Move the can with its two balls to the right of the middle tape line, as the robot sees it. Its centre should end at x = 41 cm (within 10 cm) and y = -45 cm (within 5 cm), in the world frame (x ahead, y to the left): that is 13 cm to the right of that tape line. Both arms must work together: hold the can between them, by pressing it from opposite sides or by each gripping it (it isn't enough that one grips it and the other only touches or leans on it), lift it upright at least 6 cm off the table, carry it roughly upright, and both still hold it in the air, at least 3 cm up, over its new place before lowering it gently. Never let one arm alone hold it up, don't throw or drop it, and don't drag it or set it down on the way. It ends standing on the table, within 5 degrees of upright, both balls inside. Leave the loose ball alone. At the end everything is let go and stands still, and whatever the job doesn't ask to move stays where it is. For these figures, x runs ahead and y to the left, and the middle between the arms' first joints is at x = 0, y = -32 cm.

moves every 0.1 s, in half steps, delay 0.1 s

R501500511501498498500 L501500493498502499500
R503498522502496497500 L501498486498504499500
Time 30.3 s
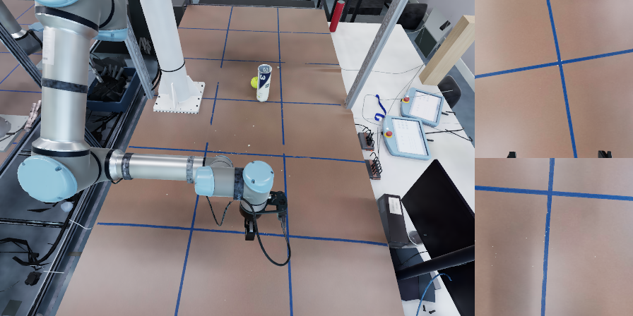C556 R508707321494600497498497400088 L545694733508600502476504403087

R507496552506490492500 L502496468495510496500
R512494578510486487500 L503494451492516494500
R518492619515478481500 L504492427487524490500
R522488653517472475500 L505490407483530489500
R524486685521466471500 L505488387478536485500
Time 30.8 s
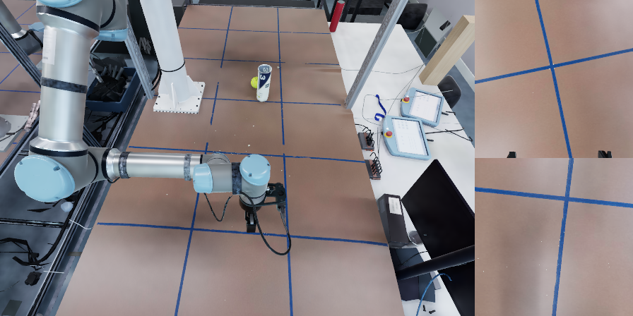C556 R510707332500600501505501400088 L545693726511599498469501405087

R528484709523462467500 L507486373477540484500
R529482724527460466500 L507484363475544483500
R530480733529458464500 L506484357474546482500
R529480737529456464500 L505484356474546482500
R528480742529456464500 L503484354474546482500
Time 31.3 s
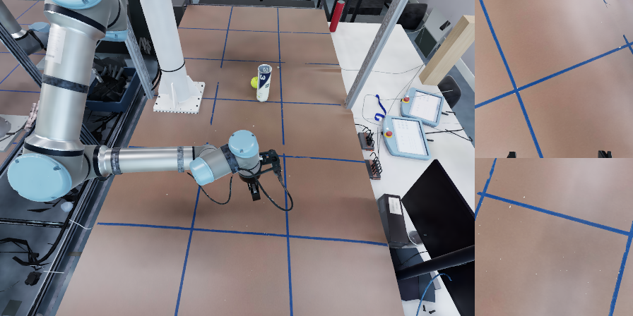C556 R515705364516597515526511404088 L547691707517597483449494414087

R528480742529456464500 L503482354474546482500
R528480742530456462500 L503482354474546482500
R529478743530456462500 L505484356474546482500
R529478743530456462500 L506484354474548482500
R529478743530456462500 L505484356474548482500
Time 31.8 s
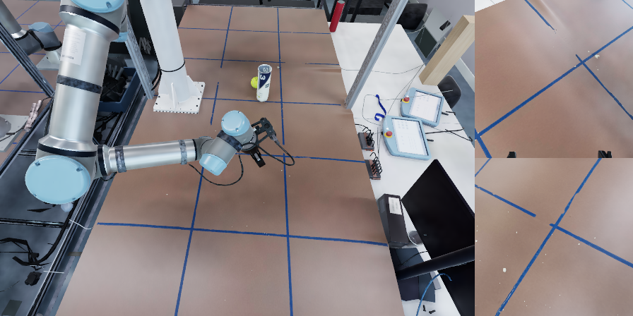C556 R519702396527591532548516414088 L548689688520592467431489428087

R529476743530456462500 L503484354475548483500
R529478743530456462500 L503484354475546483500
R531478741528458461500 L503484354475546483500
R527480733527458463500 L504484360475544483500
R526480725526460464500 L502484366475544483500
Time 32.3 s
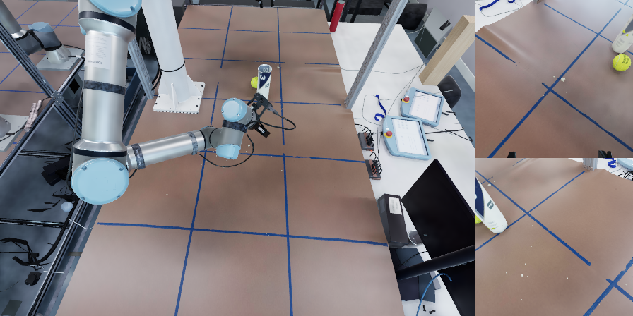C556 R524699436535577554571516431088 L549686664518584449414489451087

R523482697524464470500 L502486382478538485500
R521484673521470473500 L501488396482534488500
R517488633516476480500 L499492420485526490500
R512490601512482484500 L500494439488520493500
R506494566509488489500 L500496462492514497500
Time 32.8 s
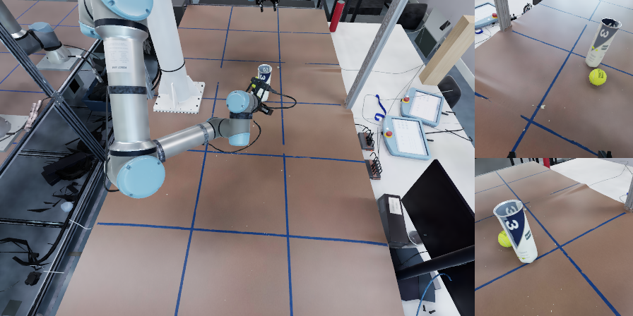C556 R527697462535565568583512446088 L549684648514577438406491468087

R505496539505494494500 L499498476497508498500
R503498522 L500498487
R501498511 L499498492
R501500506 L499498494
L499498494
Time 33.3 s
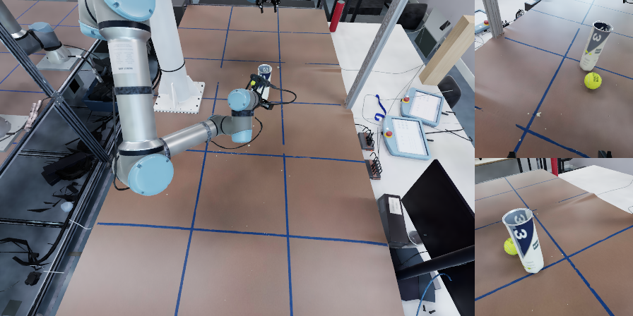C556 R528696467535563570585511448088 L549684646512576437405491471087

L501498496
hold
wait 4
R502498504500498500500 L499500492498500499500
R504498508 L496498482497502500500
R505498519502492497500 L495494455496504499500
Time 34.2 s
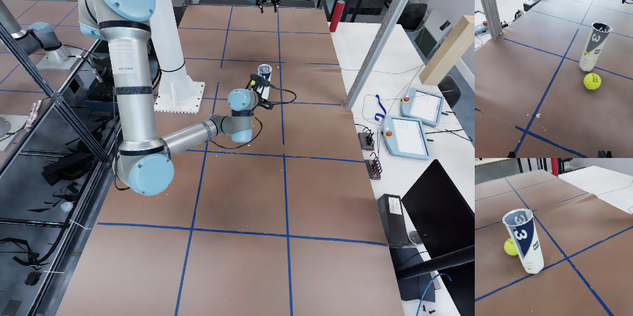C556 R528696467535563570585511448088 L549684645512576436404491472087

R508496529502490497500 L492492433496508499500
R512496546505486494500 L488488396495512496500
R515496558506482492500 L486484366494514495500
R520498572509478492500 L481482334492518494500
R521500583509474492500 L478482309491520493500
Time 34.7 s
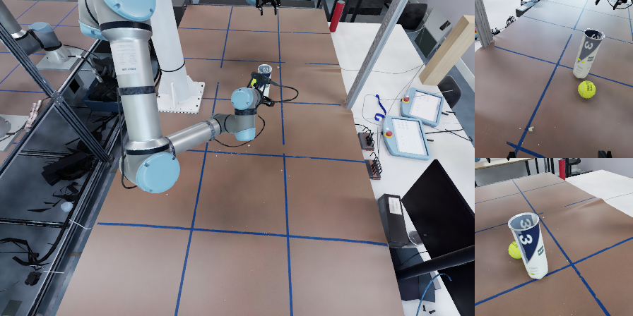C556 R529696472532561573588510454088 L548683633510575434403492476087

R519504592510472490500 L476482292489522494500
R518508596510470490500 L475484284489524494500
R517512598510470490500 L474490278489524494500
R516516599509468489500 L473494277489524494500
R514522598509468489500 L472502274488524493500
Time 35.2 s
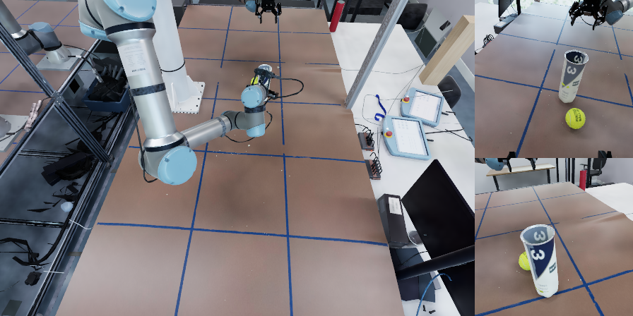C556 R532697486524555580594507467088 L545680602504571430401494488087

R513526597510468487500 L472508274488524493500
R511528593510470490500 L475520286491524493500
R508530586510472490500 L478530299491522493500
R506528576509476492500 L480538329492520494500
R505526565508480493500 L483544354494516495500
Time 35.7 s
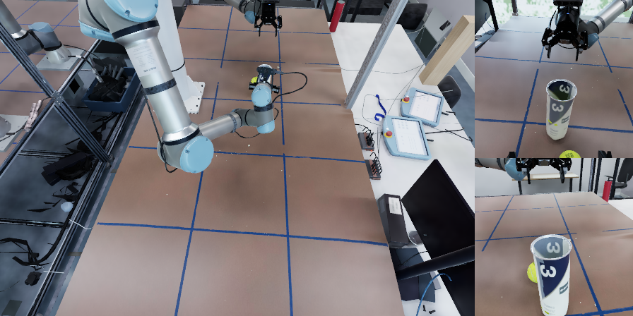C556 R535701501513550586599503484088 L540683567497566425400498502087

R501520550505484494500 L487542390495512496500
R501516537504488495500 L492536420495510496500
R500510523502492497500 L496526451497506498500
R499506514 L498518470
R499504507 L500510484
